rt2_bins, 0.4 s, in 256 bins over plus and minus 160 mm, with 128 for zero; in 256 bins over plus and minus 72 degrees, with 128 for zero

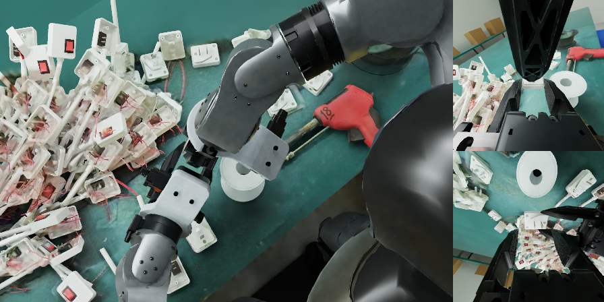R 274 44 143, 31 1 -95, -44 89 -13, 53. L 269 61 114, 52 -81 -26, -84 -45 -30, 34. Camera 63 165 770, 27 -20 -94, -62 -78 -1

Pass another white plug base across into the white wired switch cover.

0 125 121 140 128 128 128 91 126 130 128 128 128 128 170
